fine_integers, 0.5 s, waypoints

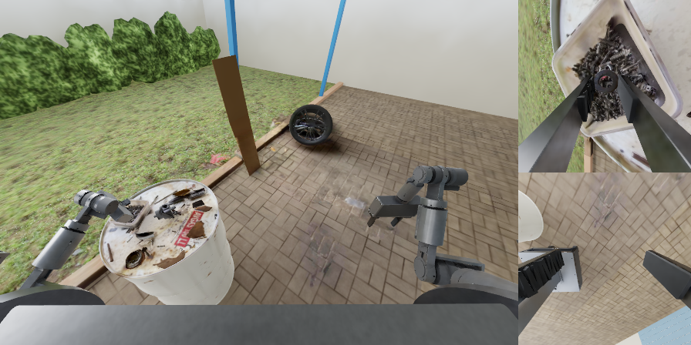R 467 -541 154, -1 -3 -100, 0 -100 3, 96. L 589 681 72, 41 14 -90, -53 -76 -36, 27. Base. Camera 58 1 850, 73 0 -69, 0 -100 0
46735,-54131,15414,31120,-27,-145,9600,58949,68110,7176,-26719,9122,-5125,2698,0,0,0

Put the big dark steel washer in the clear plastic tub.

46737,-54122,15432,31122,-26,-146,9600,58605,67823,7860,-26719,9120,-5124,4014,-8,7,-3
